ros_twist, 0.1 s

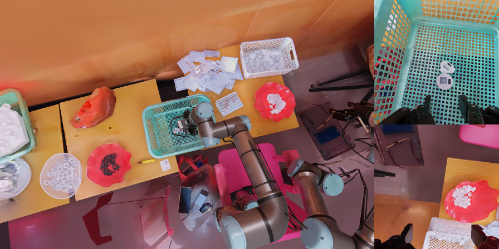R 369 -267 311, 47 1 -88, -3 100 0, 87. L 534 406 77, -1 26 -96, 100 7 1, 46. Camera 369 457 1249, 15 -5 -99, -31 -95 0

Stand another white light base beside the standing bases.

right_twist: {linear: {x: 0.000, y: 0.000, z: 0.000}, angular: {x: 0.00, y: 0.00, z: 0.00}}
right_gripper: {position: 0.087}
left_twist: {linear: {x: 0.000, y: 0.000, z: 0.000}, angular: {x: 0.00, y: 0.00, z: 0.00}}
left_gripper: {position: 0.047}
